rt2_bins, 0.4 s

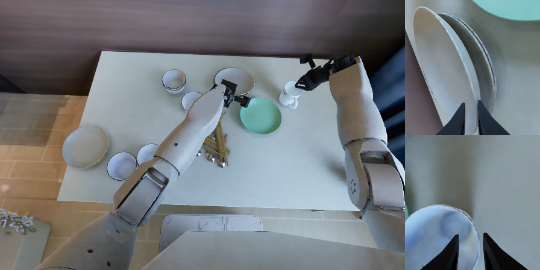R 724 -380 109, 33 31 -89, 62 -79 -5, 24. L 693 -66 80, 59 -28 -75, -68 32 -66, 13. Base. Head 0 67. Camera 159 60 841, 39 -1 -92, 1 -100 1

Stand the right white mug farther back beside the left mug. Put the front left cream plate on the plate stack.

0 115 118 163 128 127 129 182 89 172 157 127 125 137 216 128 128 128 128 128
